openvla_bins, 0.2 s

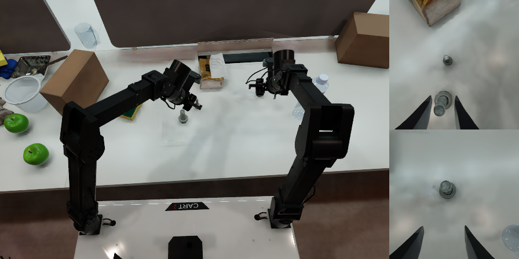R 281 -151 915, 3 1 100, 100 1 -3, 49. L -27 -104 892, 30 9 95, 81 50 -31, 27. Camera 832, -2 -50 -87

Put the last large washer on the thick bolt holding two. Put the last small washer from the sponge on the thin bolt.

done
